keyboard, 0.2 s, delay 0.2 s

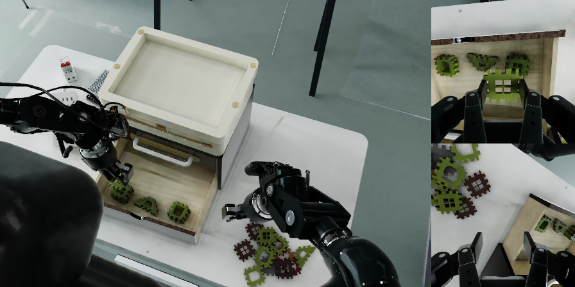R 61 968 349, -31 94 13, -95 -30 -10, 61. L -259 965 454, 13 99 -5, -91 14 38, 47. Camera 1115, 0 86 50, 100 0 0

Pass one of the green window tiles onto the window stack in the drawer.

R> d31 f22 s2 k3 e1 l8 L> a1 f33 j1 x10
